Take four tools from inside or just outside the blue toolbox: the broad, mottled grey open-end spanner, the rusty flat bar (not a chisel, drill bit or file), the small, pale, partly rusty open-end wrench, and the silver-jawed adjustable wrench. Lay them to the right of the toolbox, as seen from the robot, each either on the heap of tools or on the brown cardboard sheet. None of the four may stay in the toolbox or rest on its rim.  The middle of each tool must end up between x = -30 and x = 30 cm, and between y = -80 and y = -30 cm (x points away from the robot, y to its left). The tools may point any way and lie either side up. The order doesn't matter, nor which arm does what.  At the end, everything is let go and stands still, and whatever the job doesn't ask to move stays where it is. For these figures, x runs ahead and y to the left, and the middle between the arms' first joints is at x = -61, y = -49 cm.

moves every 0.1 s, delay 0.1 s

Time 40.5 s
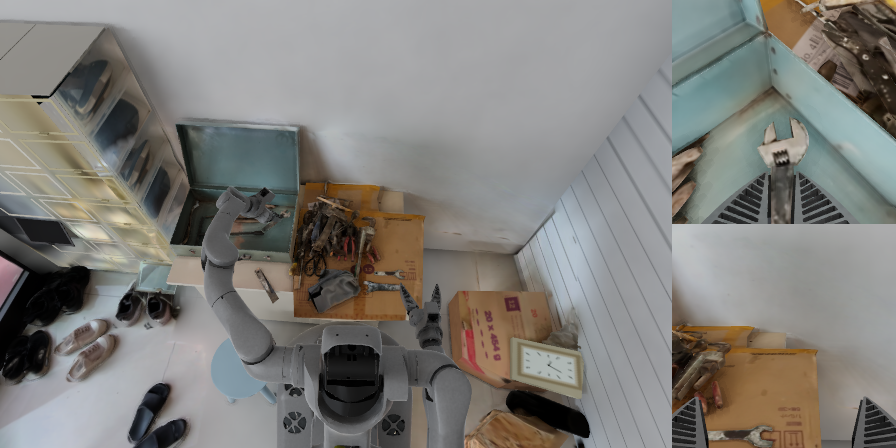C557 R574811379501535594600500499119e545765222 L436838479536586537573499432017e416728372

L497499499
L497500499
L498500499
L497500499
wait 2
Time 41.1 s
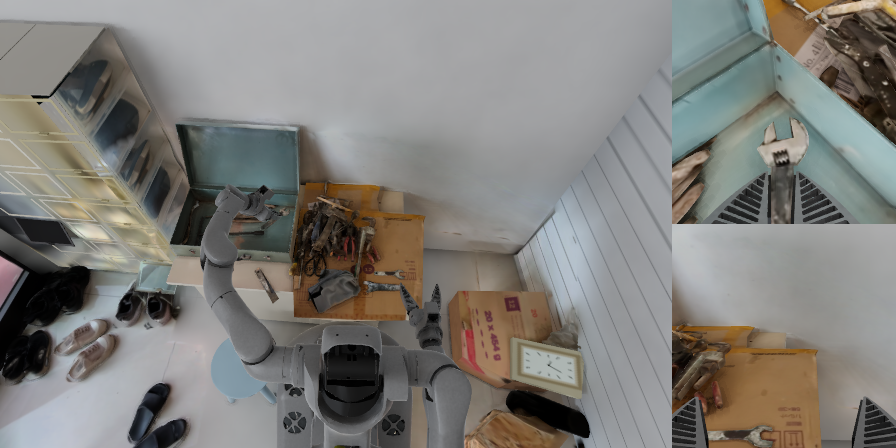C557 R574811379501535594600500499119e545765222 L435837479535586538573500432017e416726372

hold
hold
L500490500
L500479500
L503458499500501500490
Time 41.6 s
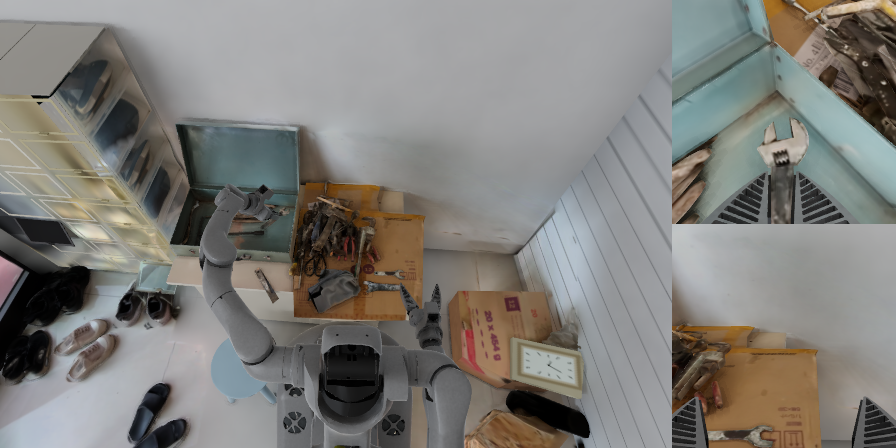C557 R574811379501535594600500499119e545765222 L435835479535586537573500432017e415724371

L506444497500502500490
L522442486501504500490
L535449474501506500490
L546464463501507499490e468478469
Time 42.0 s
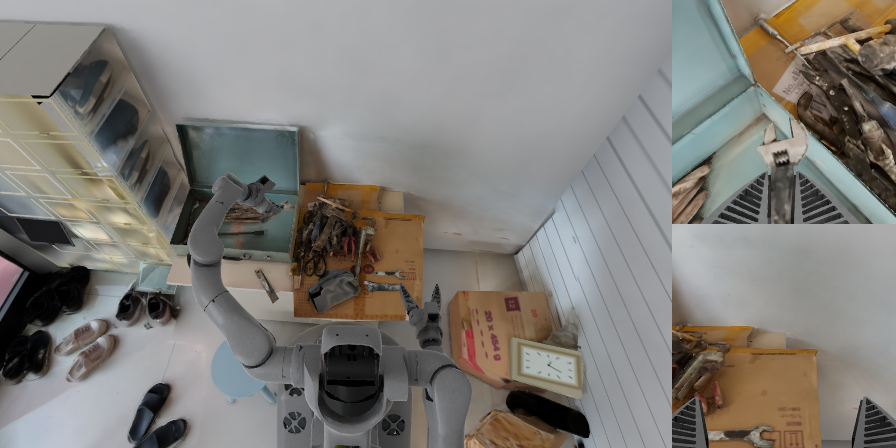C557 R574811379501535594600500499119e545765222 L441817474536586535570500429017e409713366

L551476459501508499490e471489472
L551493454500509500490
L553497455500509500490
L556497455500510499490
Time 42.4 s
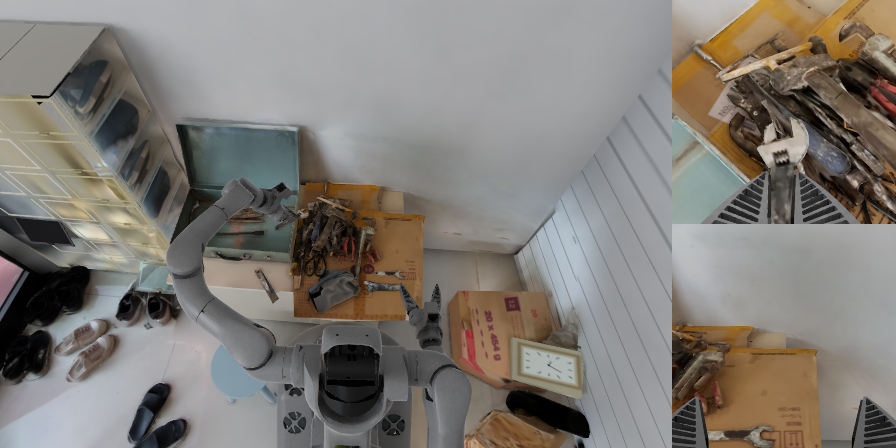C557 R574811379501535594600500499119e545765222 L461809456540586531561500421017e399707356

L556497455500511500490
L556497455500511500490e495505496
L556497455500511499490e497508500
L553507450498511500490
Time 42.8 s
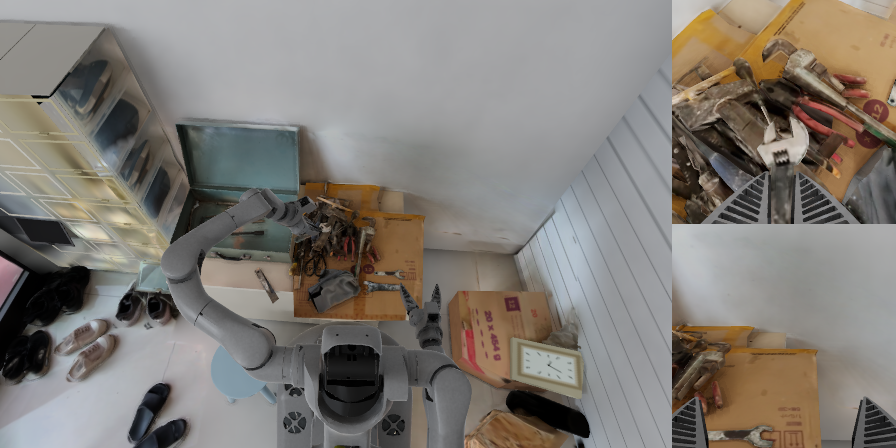C557 R574811379501535594600500499119e545765222 L484807437545586525548501413017e397706354

L554505451499511500490
L557501453500512500490
L557501453500512500490
L557504453500512500490e516509519
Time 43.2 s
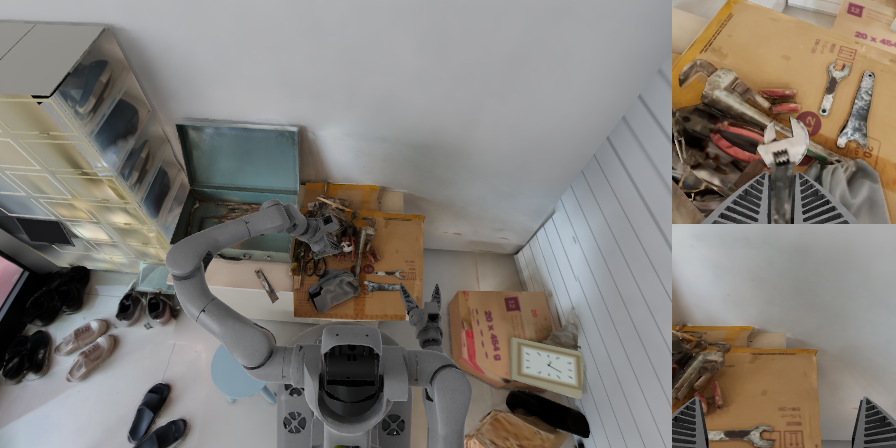C557 R574811379501535594600500499119e545765222 L505808417548586518535500406017e399707357

L556508453500512500490e520513522
L554520449498511500490
L555521451499510500490
L554528455499510499490
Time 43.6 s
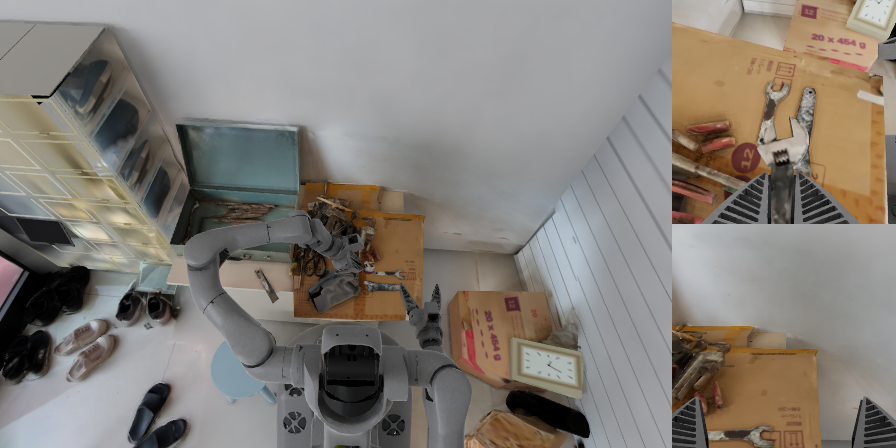C557 R574811379501535594600500499119e545765222 L525813398549586511520500402017e408711365

L551535457499510499490
L540549465499508500490e531541523
L532557474500507500490e527550518
L518558480498504500490
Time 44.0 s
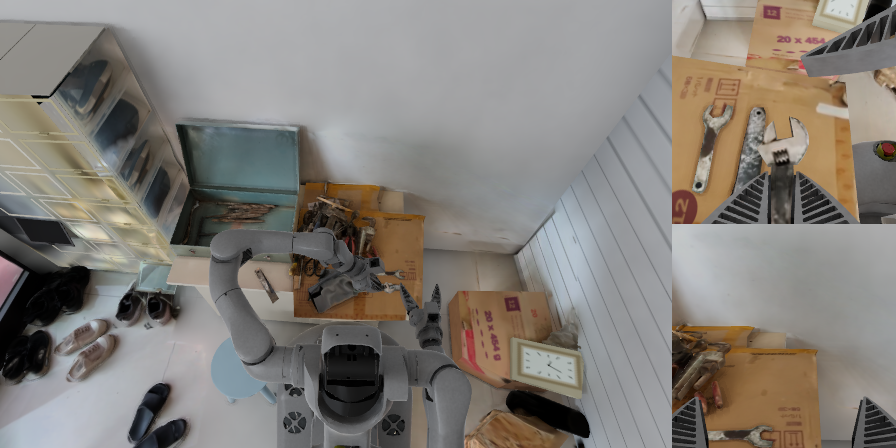C557 R574811379501535594600500499119e545765222 L542828384550586505508501400017e420721373

L510552487498502499490
L506535494
L504525495
L503514498
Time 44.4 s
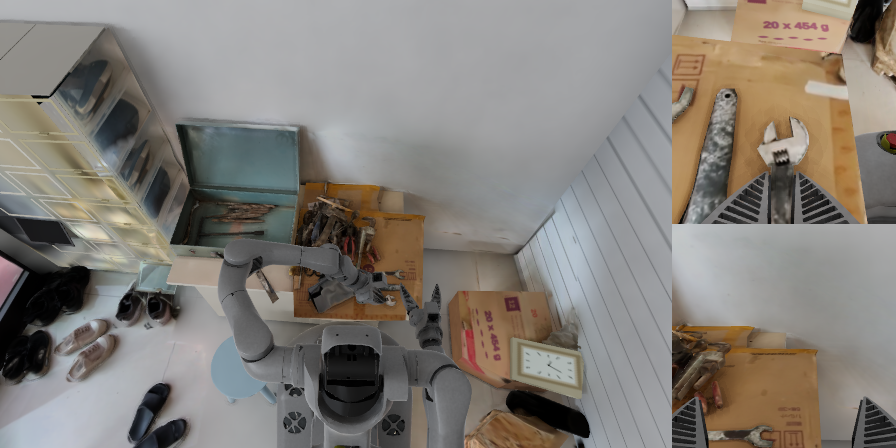C557 R574811379501535594600500499119e545765222 L545846380551586503505501400017e425733376

L503508498
L503504499
L502504498
L502502499
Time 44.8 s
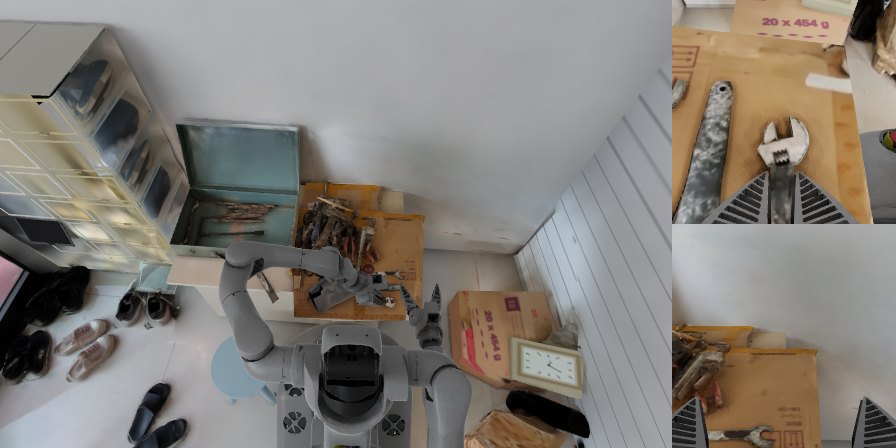C557 R574811379501535594600500499119e545765222 L545849380551586503505500400017e426736376

L502501499
L503500499
L503500499
L502500500
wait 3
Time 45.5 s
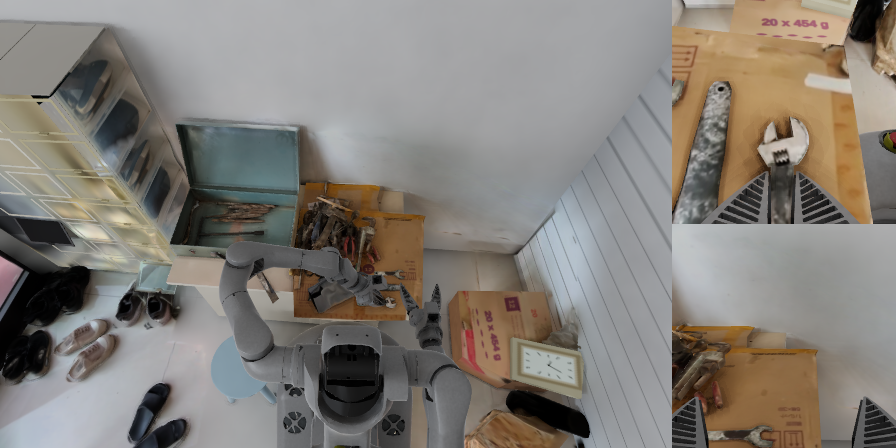C557 R574811379501535594600500499119e545765222 L546850380551586503505500400017e426736376

hold
L501499500500500500529
L500499500500500500529
L500490500500500500521
L500481500
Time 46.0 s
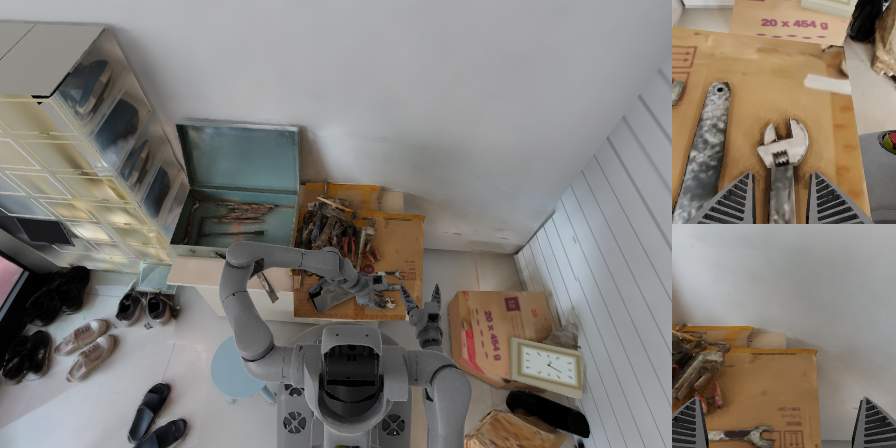C557 R574811379501535594600500499119e545765222 L546849379551586502505500400043e425736376

L492465502500494500500
L483454505500488501500
L461460510501480501500
L444470513502475501500e447499472
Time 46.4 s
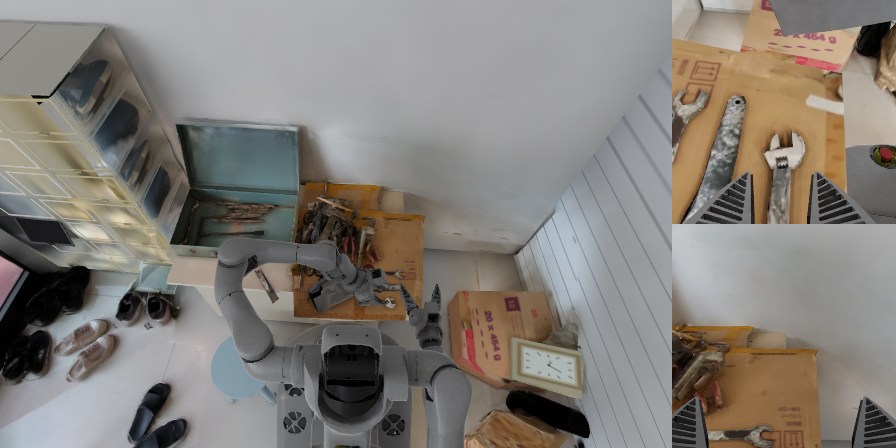C557 R574811379501535594600500499119e545765222 L542835380551586508518498402044e419731373

L437483513501473501500e445506466
L435496509500472501500
L441499510500470500500
L444500509500470500500
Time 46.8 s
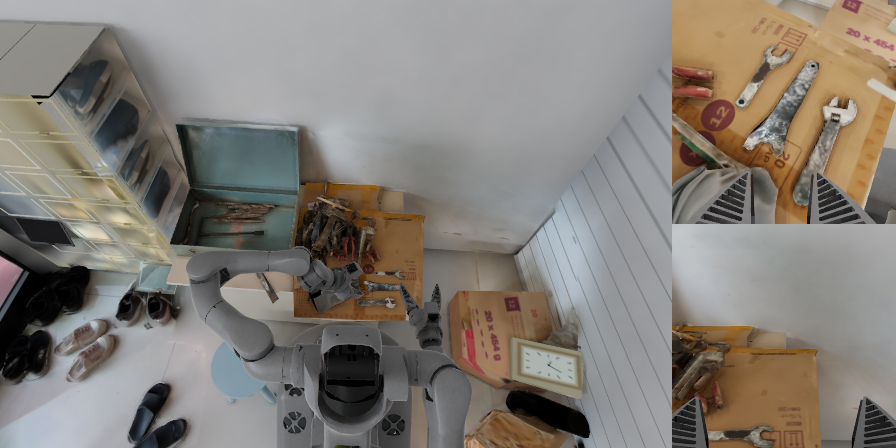C557 R574811379501535594600500499119e545765222 L519828388543586528554500416044e400731361

L446501507499471500500
L447501507499471500500
L454501506500474500500
L463501503500478500500
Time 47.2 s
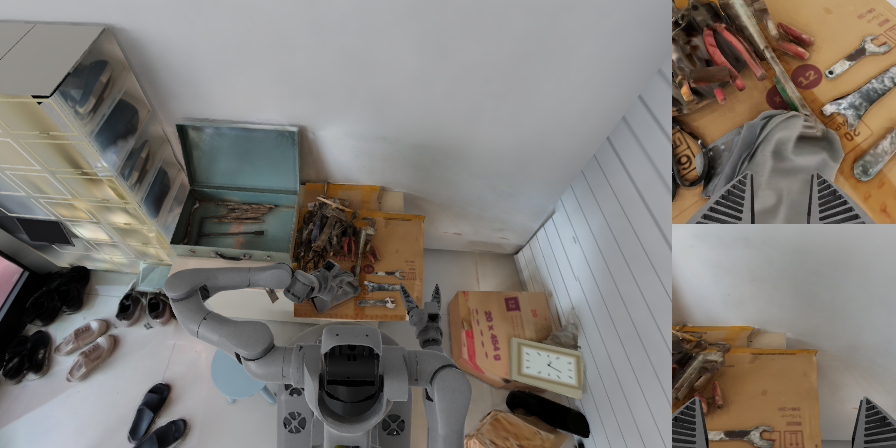C557 R574811379501535594600500499119e545765222 L498830392529587541583499444044e389730350

L470486517504481500500
L471481523505482500500e510448503
L468481525506481500500
L468483522505480500500
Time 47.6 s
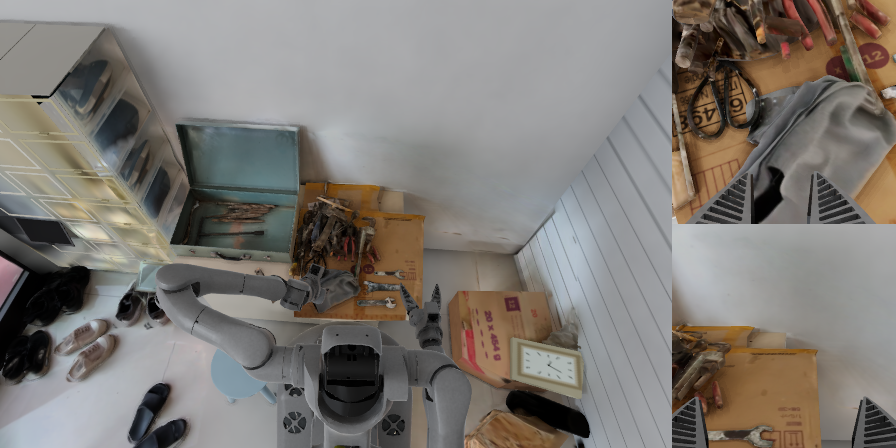C557 R574811379501535594600500499119e545765222 L483832394516588545595499468044e391716350

L461488517503476500500e526452511
L454489517503473501500e529456511
L451488519504473501500
L447493513502472501500
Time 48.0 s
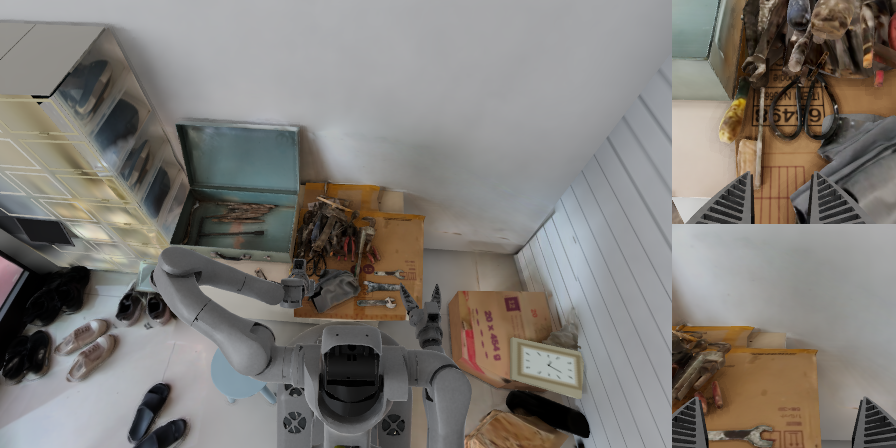C557 R574811379501535594600500499119e545765222 L464830401498587550600500504044e398701353

L442496511501472500500e505485496
L438498512501472501500
L440506514502474501500
L440518510500476500500
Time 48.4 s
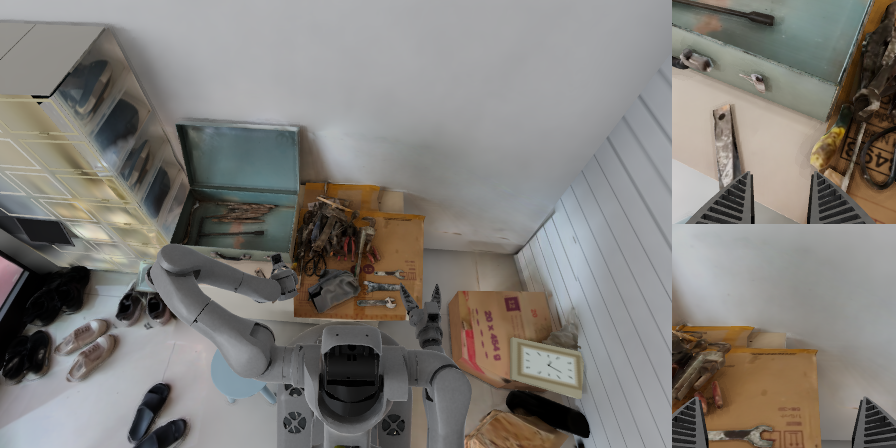C557 R574811379501535594600500499119e545765222 L439829406479586547591500542044e400697352

L460531503499485500500e504514512
L481538502500492500500e516518526
L492533497
L498525495
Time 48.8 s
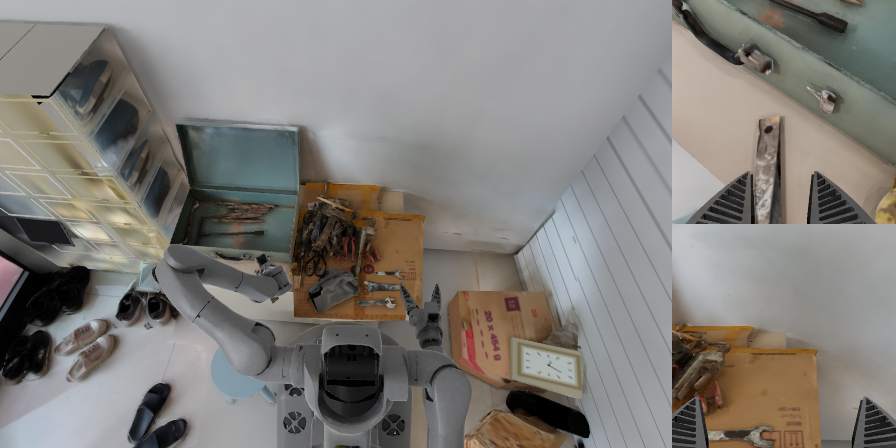C557 R574811379501535594600500499119e545765222 L425839409470585543581499558044e400702355

L501513497
L501505499e507498505
Le506494503
hold
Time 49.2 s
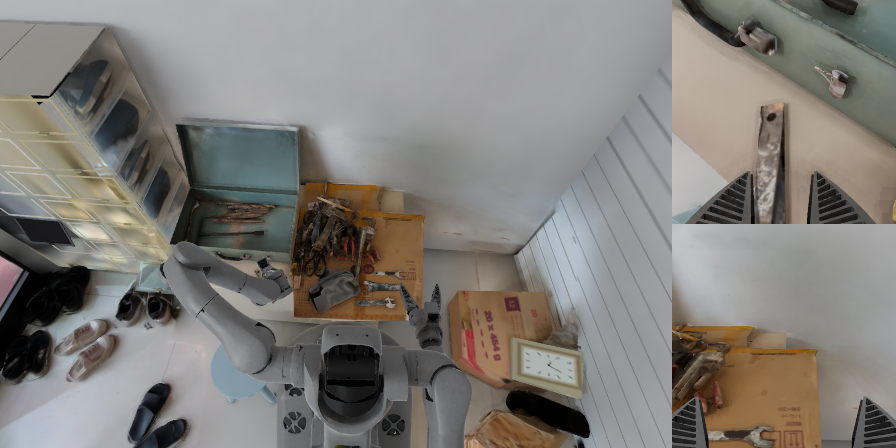C557 R574811379501535594600500499119e545765222 L425845408470586542581500559044e403706360

hold
L499500498
hold
hold
hold
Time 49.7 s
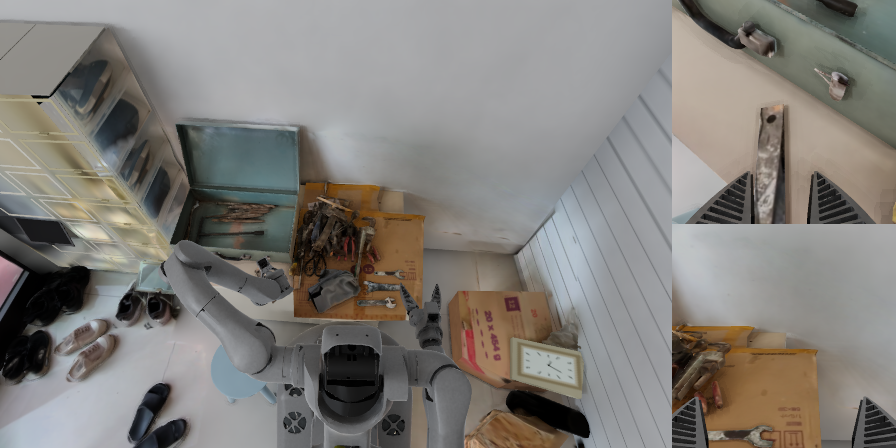C557 R574811379501535594600500499119e545765222 L424845409470586542581500559044e404706360

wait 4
L497503501
L495506502
L494508504
L494509503e506499505
L494509502e508498506
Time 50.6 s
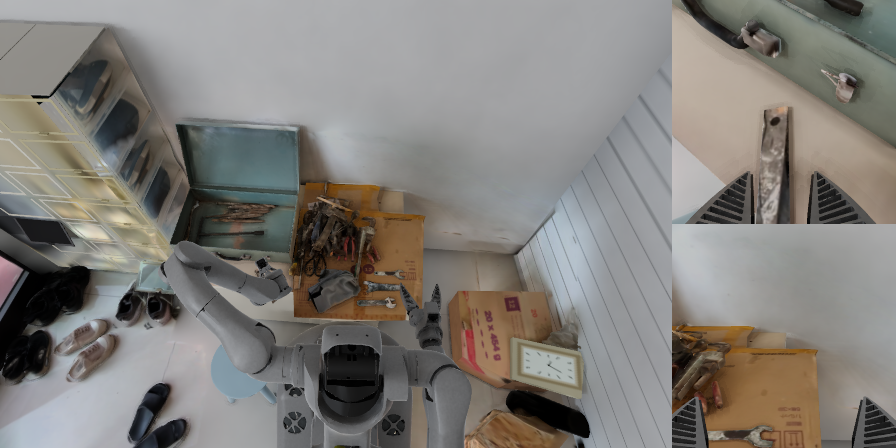C557 R574811379501535594600500499119e545765222 L422847409470586541581500559044e404707360

L495505504
L496503503
L498505501
L500506500
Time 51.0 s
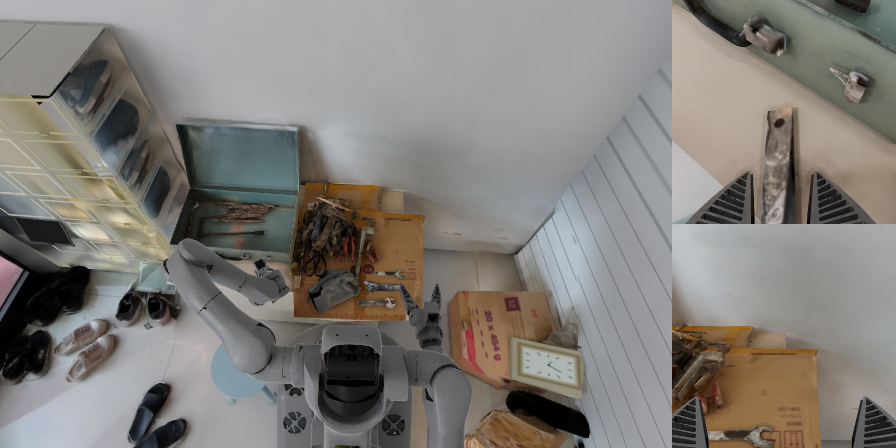C557 R574811379501535594600500499119e545765222 L421849409469586541581500559044e406707362

L501506501
L501504503e505500504
L501503503e505499504
L500502502
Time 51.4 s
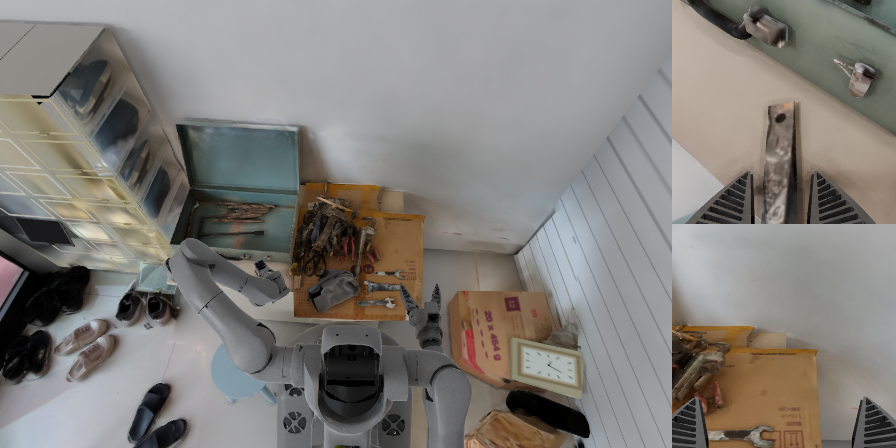C557 R574811379501535594600500499119e545765222 L421851409470586541581500559044e407708363

L499503501
L500502501
L500500500
hold
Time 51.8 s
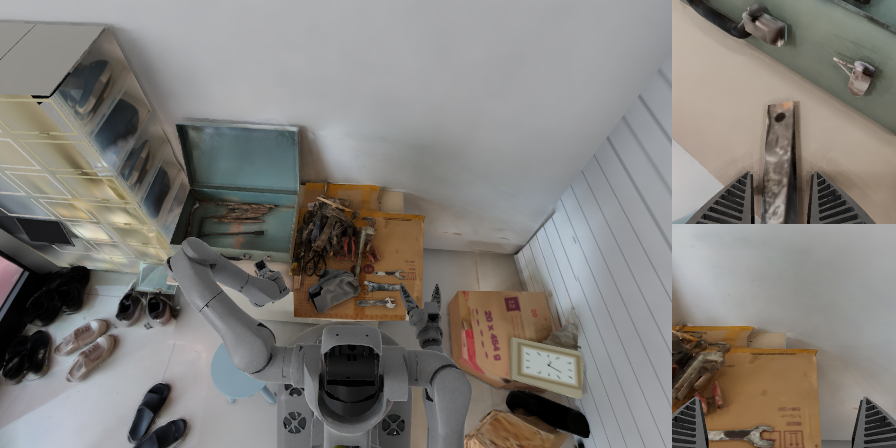C557 R574811379501535594600500499119e545765222 L421851409470586541581500559044e407708363

L499497502
L499497502
hold
hold
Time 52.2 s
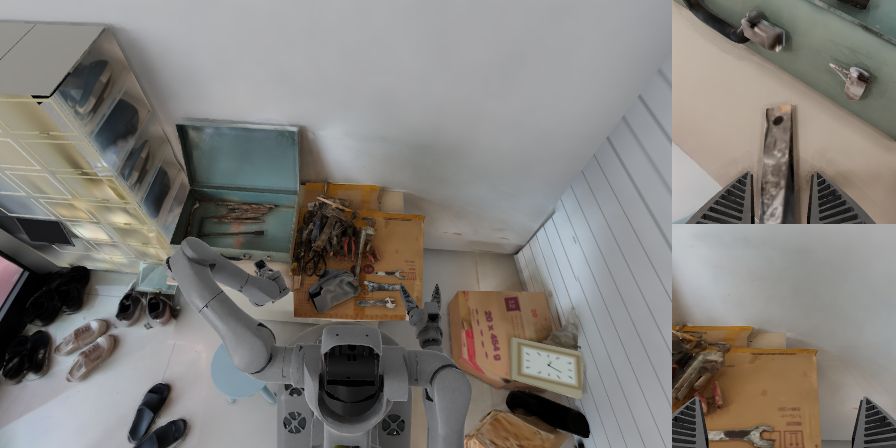C557 R574811379501535594600500499119e545765222 L421850410470586542581500559044e407707363

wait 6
L500501500
L500502500
hold
L500502500
hold
L500501502
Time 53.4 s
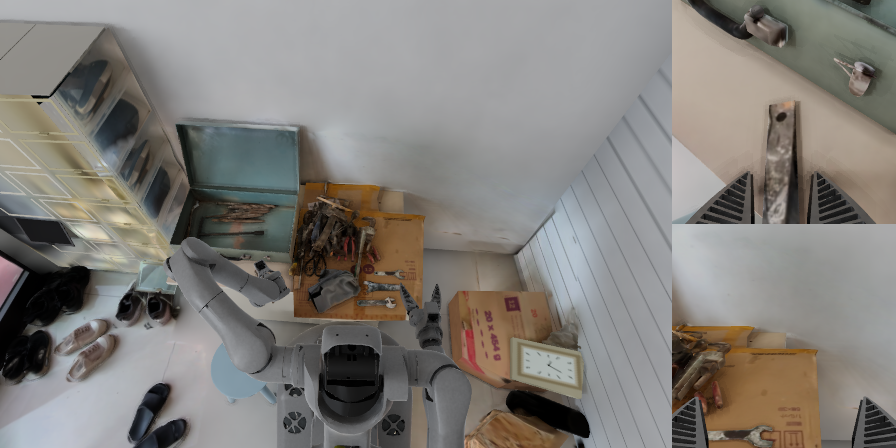C557 R574811379501535594600500499119e545765222 L421851409470586541581501559044e407707363

L500500503
L500500503
L500500503
L500500504
L501500503
L501501502
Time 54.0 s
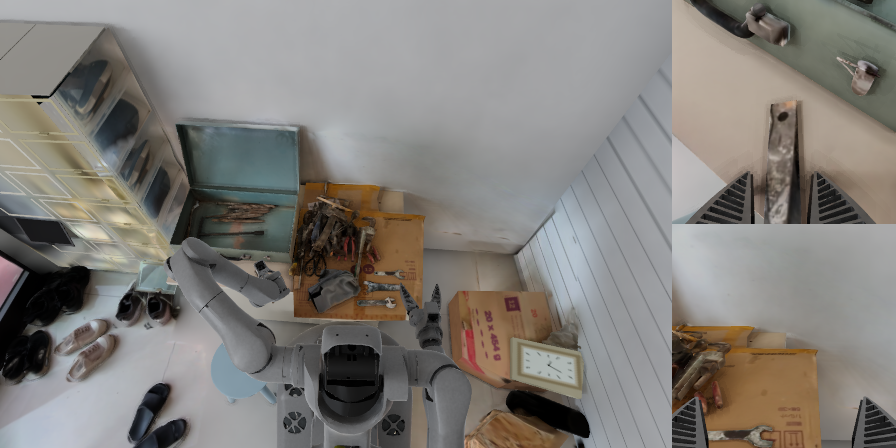C557 R574811379501535594600500499119e545765222 L421851409469586541581501559044e407708363

hold
L500500500
L500500500
hold
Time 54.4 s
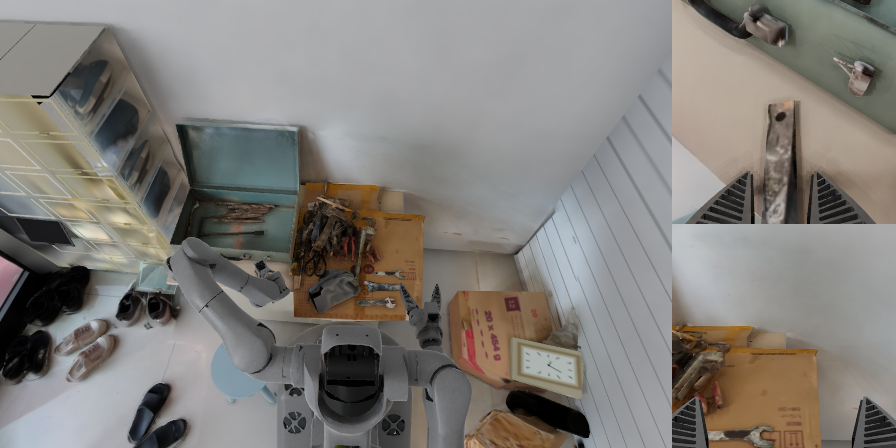C557 R574811379501535594600500499119e545765222 L421851409470586541581500559044e407708363

hold
hold
hold
L500502499
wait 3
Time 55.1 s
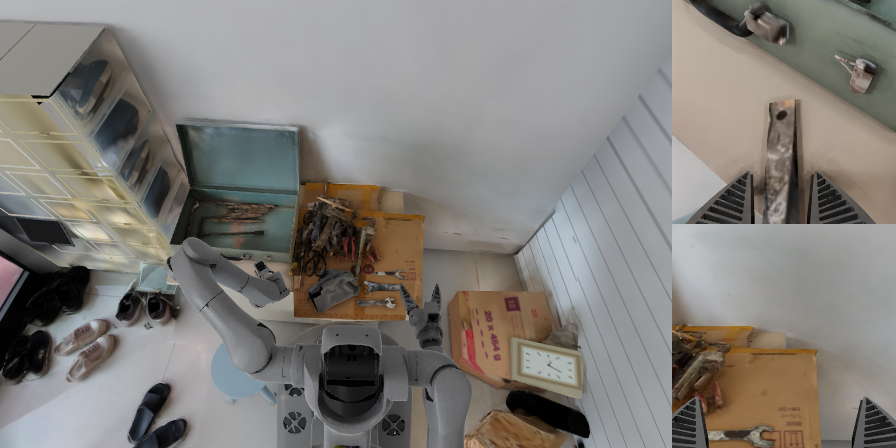C557 R574811379501535594600500499119e545765222 L421852409469586541581500559044e407708363

hold
L500500501500500500495
L500500501500500500495
L500500500500500500489
L500500500500500500489
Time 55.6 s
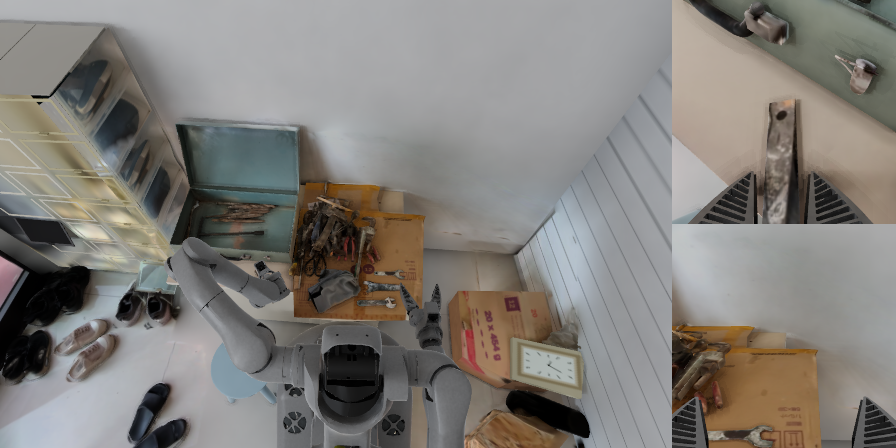C557 R574811379501535594600500499119e545765222 L421852409470586541581500559037e407708363

L500500501500500500489
L500500500500500500489
L500500500500500500489
L500500500500500500495
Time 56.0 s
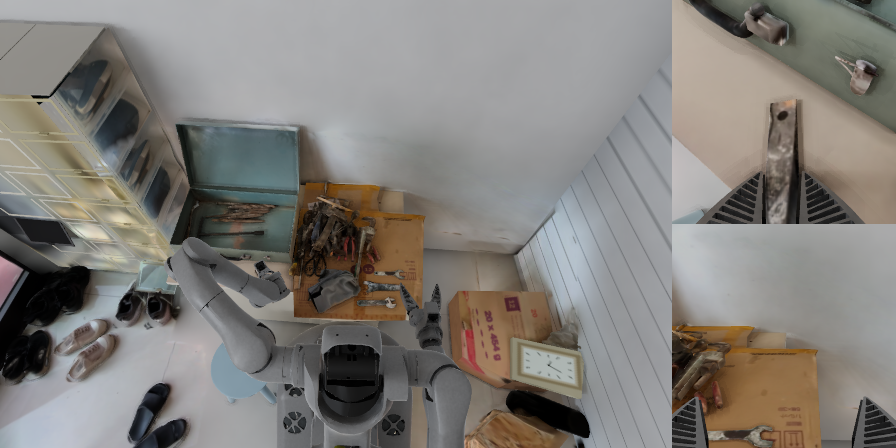C557 R574811379501535594600500499119e545765222 L421852409469586541581500559025e407708363

L500500500500500500495
L500500500500500500495
L500500500500500500505
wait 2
L500490500
L500479500
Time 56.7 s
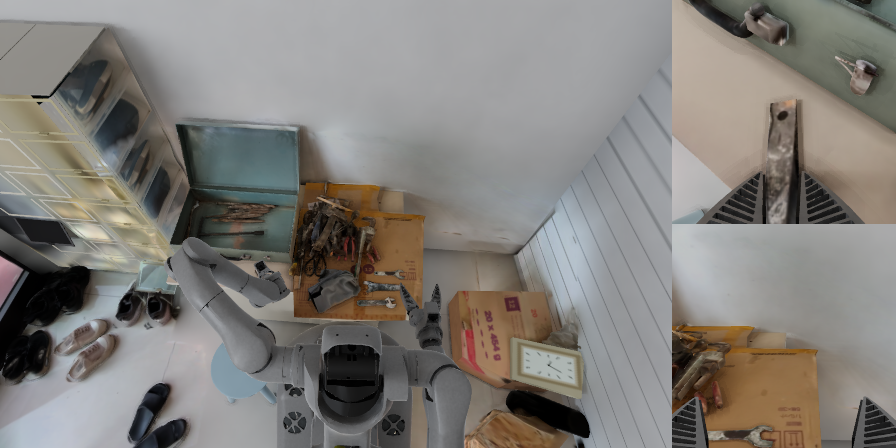C557 R574811379501535594600500499119e545765222 L421851409470586542581500559025e407707363

L500466500
L500458500
L500471502
L500488503
